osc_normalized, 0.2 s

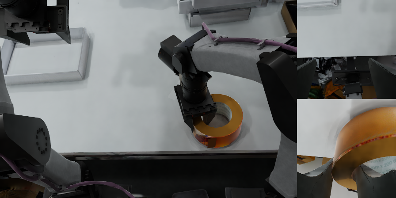R 195 -51 41, -6 -4 -100, 23 -97 3, 33. L 270 275 305, 45 1 -89, 1 -100 0, 87. Camera -128 6 721, 51 10 -86, 5 -100 -9

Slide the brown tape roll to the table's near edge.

[-0.006, 0.012, -0.035, -0.010, -0.002, -0.047, 1.00, 0.000, 0.000, 0.000, 0.000, 0.000, 0.000, -1.00]
